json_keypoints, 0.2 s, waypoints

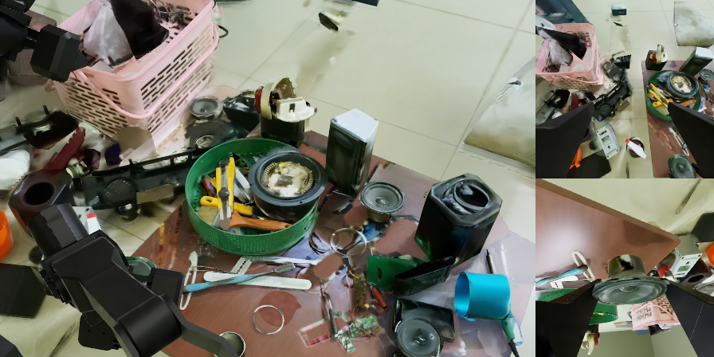R 220 130 64, 48 28 -83, -39 92 8, 69. L 341 305 345, 73 0 -68, 1 -100 0, 86. Camera -63 -294 769, 59 37 -72, 53 -85 0
{"right": {"points": [162.3, 96.8, 163.9, 237.9, 89.6, 61.0, 203.0, 170.8, 67.8]}, "left": {"points": [253.2, 304.5, 426.9, 341.1, 251.6, 345.2, 340.5, 357.6, 344.7]}}

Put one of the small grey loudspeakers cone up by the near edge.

{"right": {"points": [159.3, 98.1, 162.4, 232.0, 100.2, 60.9, 203.4, 163.0, 65.3]}, "left": {"points": [253.1, 304.3, 426.6, 341.2, 251.6, 344.9, 340.4, 357.5, 344.4]}}
